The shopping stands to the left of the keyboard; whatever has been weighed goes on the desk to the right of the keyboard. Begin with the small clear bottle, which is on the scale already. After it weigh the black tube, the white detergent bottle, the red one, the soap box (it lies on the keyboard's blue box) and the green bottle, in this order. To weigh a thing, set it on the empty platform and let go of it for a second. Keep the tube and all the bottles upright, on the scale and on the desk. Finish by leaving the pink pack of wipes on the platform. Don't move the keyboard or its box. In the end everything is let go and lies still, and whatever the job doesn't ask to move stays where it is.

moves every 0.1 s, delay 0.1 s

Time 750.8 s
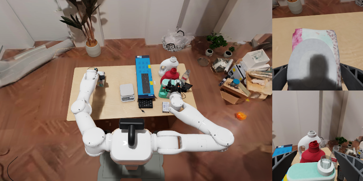C560 R579748420519524595598500481075e618713301 L415812466502585553600500496078e412743354

hold
hold
hold
L508493497
L516486495500501500490
L532484490500503499490
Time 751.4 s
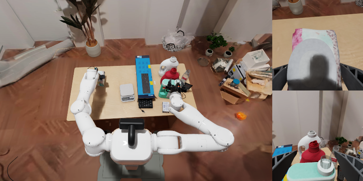C560 R579748420519524595598500481075e618713301 L417809466501585553600501497078e411744354

L540486486499504500490
L554491483500505499490e496508493
L560496481500505499490e499508495
L563502478499506500490
L565503478500506500490
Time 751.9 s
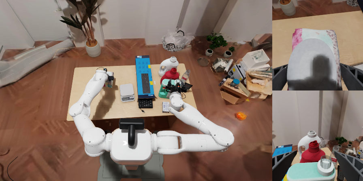C560 R579748420519524595598500481075e618713301 L443804457504585553600501490078e410748351

L568503478500506499490
L567503478499506499490e514505506
L562507480499506499490e514501508
L554509483500506501490
L541515487500504500490
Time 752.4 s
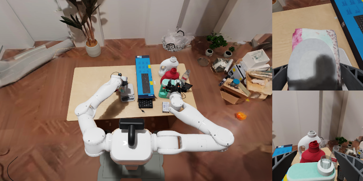C560 R579748420519524595598500481075e618713301 L474806447509585552598501482078e417752353

L531521488
L515521492e504500502
L507518495e500496503
L500509499
L497505500
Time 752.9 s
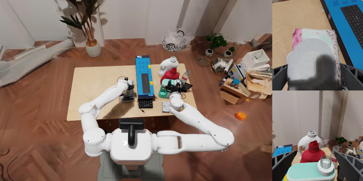C560 R579748420519524595598500481075e618713301 L483813443511585552598499479078e421753354

L498503500
L498504500
L498503499500500501514e497494502
L498502498500500501506e496492503
L498502498499501501505
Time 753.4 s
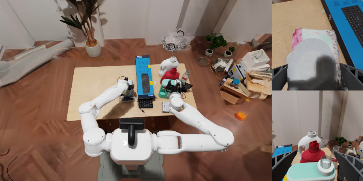C560 R579748420519524595598500481075e618713301 L483813444511584552598500480080e421752354

L499503498
L498504498
L498504498
L498504498
L498504498
L499504498
L499503499
L499502499
L499502499
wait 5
L500496500
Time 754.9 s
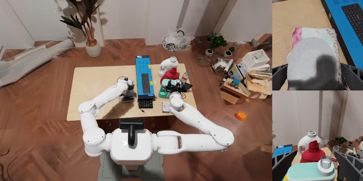C560 R579748420519524595598500481075e618713301 L483814444511585552598500479083e420751355

L500491500
L500481500
L501472502
L497463500504500498500
L492460495506500498500
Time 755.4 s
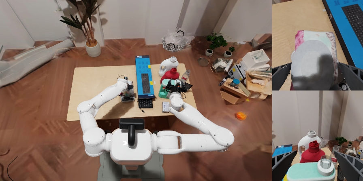C560 R579748420519524595598500481075e618713301 L481808442510586551598501479084e417750354

L482463486508500497500e464486485
L476464480509501497500e457485477
L472471478509501499500
L476476479509501498500
L484485483506501498500
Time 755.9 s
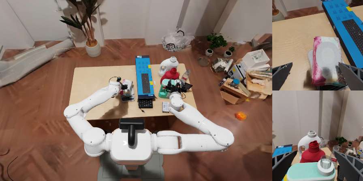C560 R579748420519524595598500481075e618713301 L469792434512577562598501480084e401744345

L490489489504500498500
L499493495
L501495499
L504496501
L503496501
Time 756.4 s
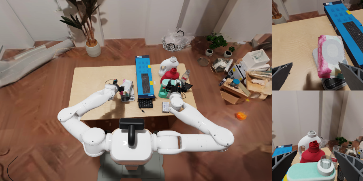C560 R579748420519524595598500481075e618713301 L464790430513575565598501480084e394743339

L504496501
L503496501
L503497501
L502498501
L502498500
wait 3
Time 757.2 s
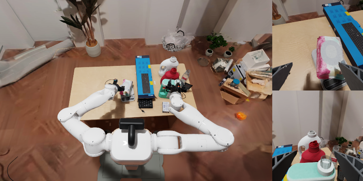C560 R579748420519524595598500481075e618713301 L465789430514574566598500479084e394743339

hold
hold
hold
hold
hold
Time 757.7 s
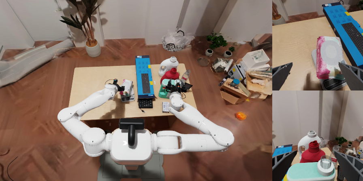C560 R579748420519524595598500481075e618713301 L465789430514574566598500479084e394743339

hold
hold
hold
hold
hold
